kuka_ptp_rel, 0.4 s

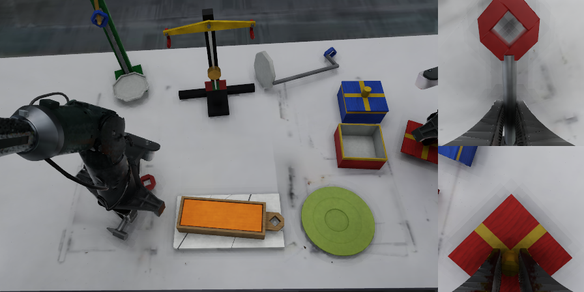R joints -18 103 -58 10 41 -44, 333 -383 45, 16 5 -99, 29 -96 0, 14. L joints -24 100 -48 -3 51 1, 215 196 32, -18 7 -98, -42 -91 1, 10. Camera 17 -2 569, 52 5 -85, -2 -100 -7

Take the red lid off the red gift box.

R: PTP_REL {A1 0.03, A2 0.86, A3 0.77, A4 0.34, A5 -1.74, A6 -0.47}
R: GRIP(0.0)
L: PTP_REL {A1 0.01, A2 1.45, A3 0.63, A4 -0.10, A5 -2.05, A6 0.17}
L: GRIP(0.0)
